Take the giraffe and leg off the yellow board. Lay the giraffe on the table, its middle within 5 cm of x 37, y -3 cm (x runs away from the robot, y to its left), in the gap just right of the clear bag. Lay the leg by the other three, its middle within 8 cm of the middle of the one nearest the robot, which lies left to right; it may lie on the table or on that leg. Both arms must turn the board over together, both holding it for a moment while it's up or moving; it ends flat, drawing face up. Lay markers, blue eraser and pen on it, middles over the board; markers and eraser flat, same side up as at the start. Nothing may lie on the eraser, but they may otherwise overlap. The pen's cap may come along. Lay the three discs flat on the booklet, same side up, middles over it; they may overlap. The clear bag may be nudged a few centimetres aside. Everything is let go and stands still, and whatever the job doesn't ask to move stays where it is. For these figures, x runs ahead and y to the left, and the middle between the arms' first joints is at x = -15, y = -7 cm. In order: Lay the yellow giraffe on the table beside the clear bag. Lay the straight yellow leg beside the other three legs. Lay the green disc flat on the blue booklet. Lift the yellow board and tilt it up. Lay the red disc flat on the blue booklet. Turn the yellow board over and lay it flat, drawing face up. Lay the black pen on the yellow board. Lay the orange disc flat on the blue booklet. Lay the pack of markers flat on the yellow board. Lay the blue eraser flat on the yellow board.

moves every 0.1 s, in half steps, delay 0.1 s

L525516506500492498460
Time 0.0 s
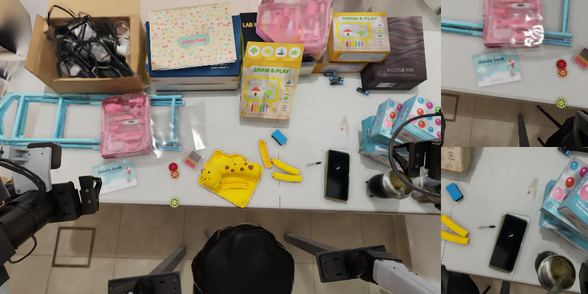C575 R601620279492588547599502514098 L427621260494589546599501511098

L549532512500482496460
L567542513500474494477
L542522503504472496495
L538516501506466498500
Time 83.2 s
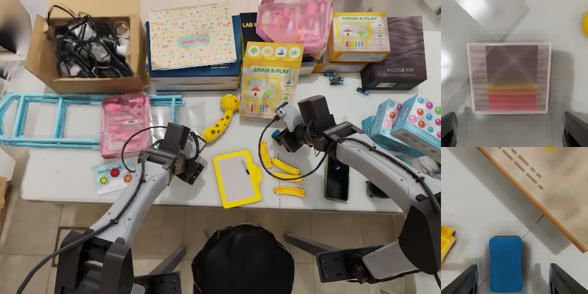C575 R553688309472590533576500565053 L474693284512598516583499444080

R497548488492500497500 L500518500
R495544492492500497500 L502514504
R494544494492500497500 L505512508
R492546495492500497500 L507512510
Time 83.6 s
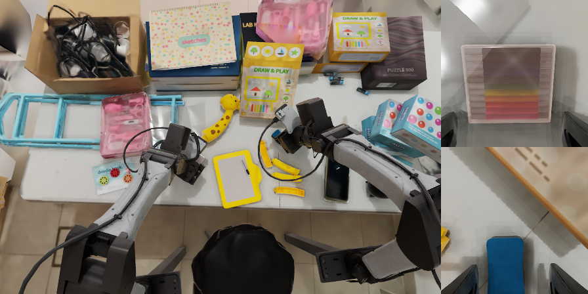C575 R553691309472590533576500565053 L474696284511598515583499444080

R494540494492500497500 L507506512
R493534492494500496500 L505500512
R493528492494500496500 L503498514
R495526492494500496500 L503498514
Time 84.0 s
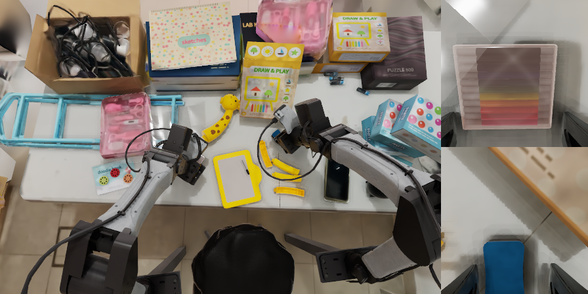C575 R553693309472590532576501565053 L474697284511598514583499444080

R495528492494500496500 L503498512
R495528490494500496500 L503498512
R495522492494500496500 L503498512
R496512494 L503498510
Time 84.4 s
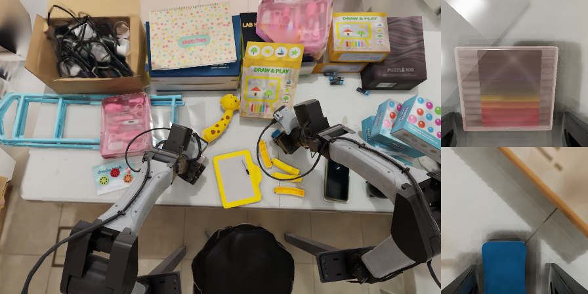C575 R553695308473591530576501565053 L474697284511598515583500444080

R496504498 L502498506
hold
hold
hold
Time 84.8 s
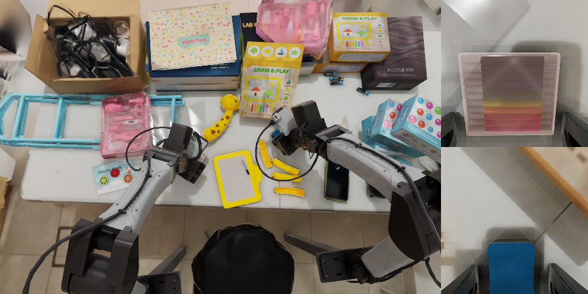C575 R552697308473592529576502565053 L475697285511598515583500445080

hold
R500498502500500500462 L500498502502500498464
R498498504500500500462 L500498502502500498464
R498498502500500502482 L500498498500500498483
R496498504502500502493 L500498496500500498484
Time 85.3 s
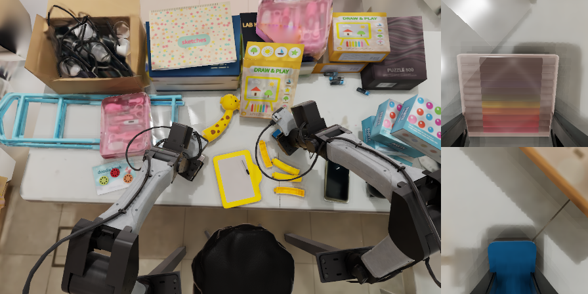C575 R552697308474592529576501565023 L475697286511598516583500445062

R498498504502500502493 L500498498500500498484
R498498502502500502493
R496486504 L500496494
R496472506 L499494492
R495450508504500502490 L499490484
R493428513508500503490 L498488478
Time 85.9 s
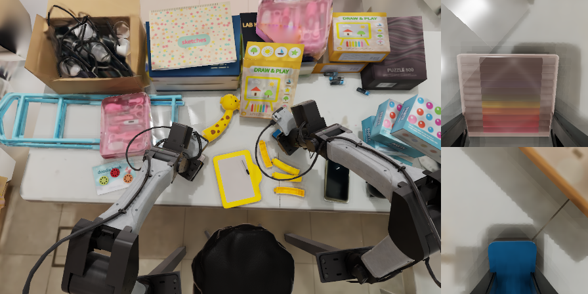C575 R552696307474593528576502564023 L475697285511598516583500444062

R495424510508506505490 L495480466
R495422510510512505490 L493474458
R498426506512518505490 L495454462
R502434502510520503490 L498436468
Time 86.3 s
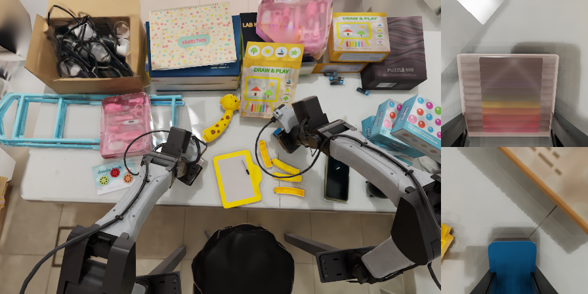C575 R552691307475593528578503562023 L474696281511598514583499445062

R508444493508522501490 L514432479504484500490
R513454487508524501490 L529438488504468500490
R517460481508524499490 L552456496506456500490
R522470472506526500490 L563464507508446501490
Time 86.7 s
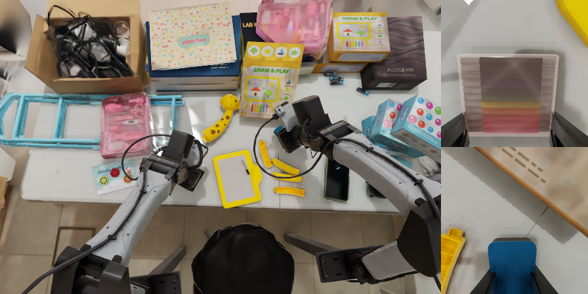C575 R551686306476592532584503554023 L477690276510599512587497450062

R524478470504526498490 L569468509510442501490
R524482468504526498490 L569476507508438503490
R524480470504524500490 L564488503504436504490
R526480468506524500490 L562498503502434506490
